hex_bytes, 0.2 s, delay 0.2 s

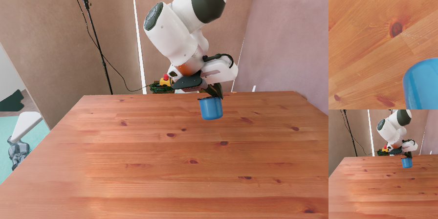R 189 272 479, 63 75 19, -68 41 61, 9. Camera 413, -2 55 83, 100 4 0

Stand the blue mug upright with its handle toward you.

8FB8487867CC75B9AAFFF
